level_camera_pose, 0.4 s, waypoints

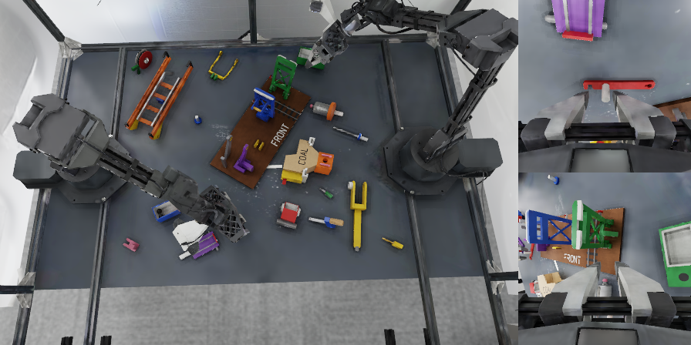R 136 859 596, -63 74 -22, 36 54 76, 20. L -79 937 179, 23 96 14, -58 2 82, 34. Camera 968, -1 95 30, 100 1 0
R534715399437574478536554576020 L480734295523596514442502582034

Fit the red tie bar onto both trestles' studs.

R534715399437574477535554577019 L479736296521597515442500582034
